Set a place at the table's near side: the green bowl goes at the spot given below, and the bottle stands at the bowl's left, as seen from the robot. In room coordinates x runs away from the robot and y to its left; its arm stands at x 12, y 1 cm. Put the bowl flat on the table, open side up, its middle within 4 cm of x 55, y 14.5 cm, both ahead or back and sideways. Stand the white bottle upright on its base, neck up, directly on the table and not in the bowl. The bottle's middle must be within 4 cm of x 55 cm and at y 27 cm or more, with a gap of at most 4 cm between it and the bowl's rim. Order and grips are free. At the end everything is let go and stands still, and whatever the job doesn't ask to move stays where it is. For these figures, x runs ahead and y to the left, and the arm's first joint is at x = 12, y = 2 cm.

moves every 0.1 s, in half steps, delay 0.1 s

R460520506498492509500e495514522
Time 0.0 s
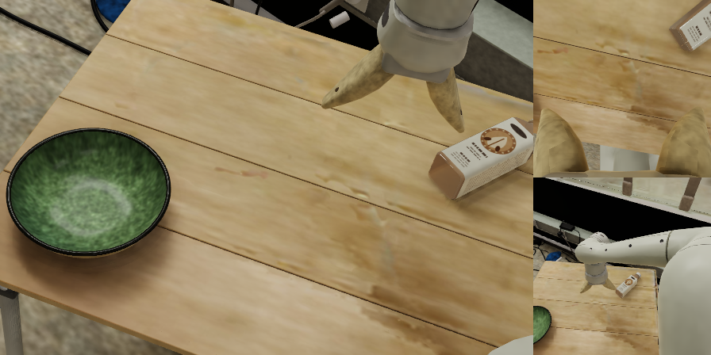C551 R557669410496600497401497512150e599552339

R364570518496470530500e481554577
R258622515494450553500e463604634
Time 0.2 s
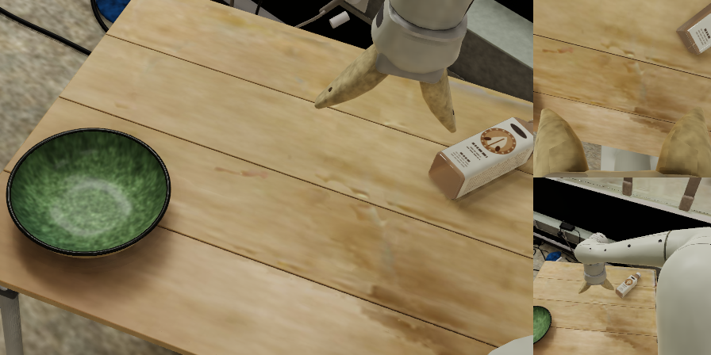C551 R550672411491600497401491506150e598555343

R207642495492448564500e448640656
R233624476491460560500e447642636
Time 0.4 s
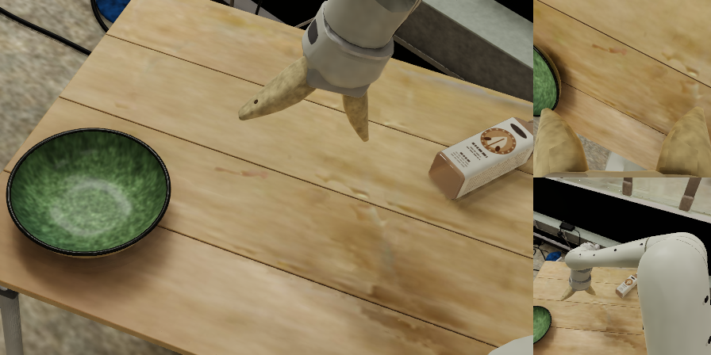C551 R524684414471595493405470488150e594566356

R322582475494476541500e461604587
R427538484496492518500e483548536
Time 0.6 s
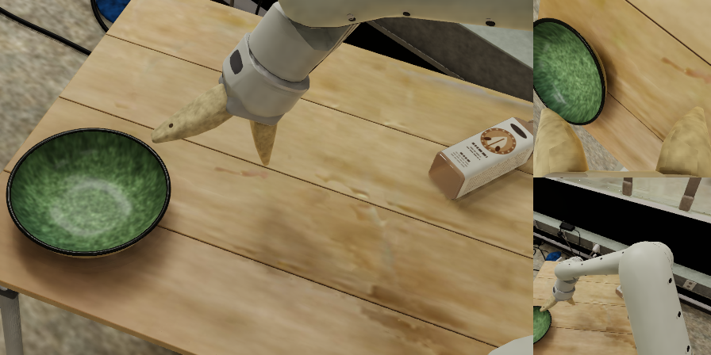C551 R499695411454588486415452477150e589578367

R484510496
hold
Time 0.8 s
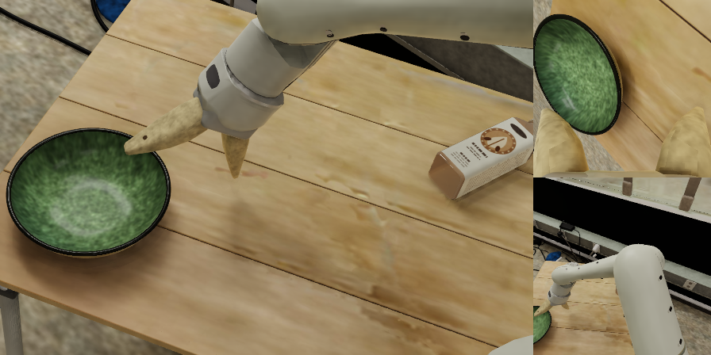C551 R493698410451586484418448476150e588582371

hold
hold
